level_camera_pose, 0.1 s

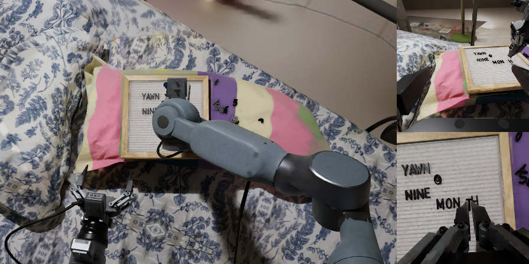R -44 1293 478, 1 93 38, 100 0 -2, 6. L -207 1205 318, 11 23 97, 99 -2 -11, 101. Camera 1365, 0 95 32, 100 0 0
R489823370501593538600500498006 L448801329511523597599498489101

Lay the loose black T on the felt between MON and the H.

R488824369500593538600500500000
